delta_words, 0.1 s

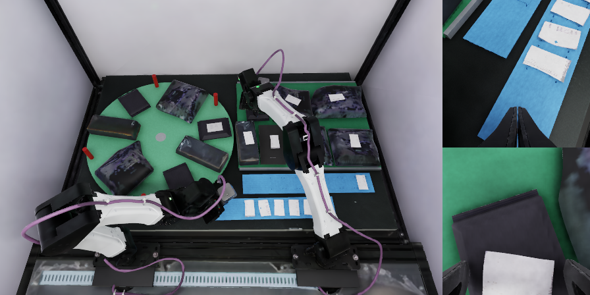R 127 920 732, 15 84 52, 97 -2 -25, 73. L -7 901 323, 62 71 32, 46 0 -89, 0. Camera 965, -2 86 51, 100 2 0

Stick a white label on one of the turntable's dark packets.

R right 1 up 32 near 1 tipaway 1 open 1 L left 1 down 2 tipaway 0
